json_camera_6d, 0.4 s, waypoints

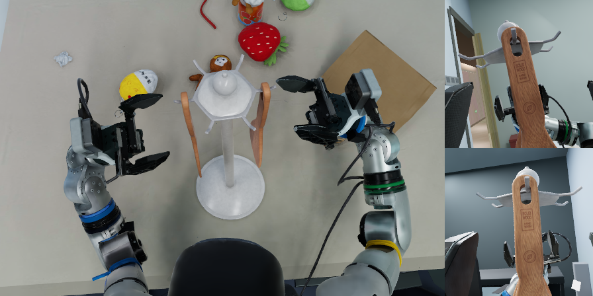R 100 -62 609, -81 -12 -58, -19 -87 45, 81. L -89 -32 595, 80 -27 -54, 17 96 -23, 81. Camera 869, -2 -40 -91
{"right": {"position": [0.100, -0.062, 0.609], "rotation": [0.560, -0.472, -0.681, -0.191, -0.873, 0.449], "gripper": 0.081}, "left": {"position": [-0.089, -0.032, 0.595], "rotation": [-0.577, -0.096, -0.811, 0.172, 0.957, -0.235], "gripper": 0.081}}

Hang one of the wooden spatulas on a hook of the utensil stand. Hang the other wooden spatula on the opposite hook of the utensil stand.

{"right": {"position": [0.122, -0.067, 0.606], "rotation": [0.572, -0.468, -0.674, -0.195, -0.876, 0.442], "gripper": 0.082}, "left": {"position": [-0.111, -0.029, 0.594], "rotation": [-0.581, -0.095, -0.808, 0.177, 0.955, -0.239], "gripper": 0.082}}
